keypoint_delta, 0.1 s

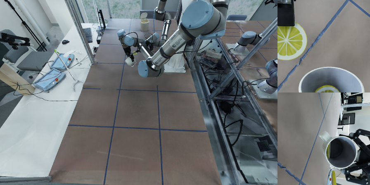R -23 871 1172, -76 28 -59, -19 -96 -21, 4. L -86 892 1053, 24 97 -6, 54 -19 -82, 81. Camera 1023, 0 82 57, 100 0 0

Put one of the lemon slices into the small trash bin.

R435498600499533532501546523 L500500500478507534522492467
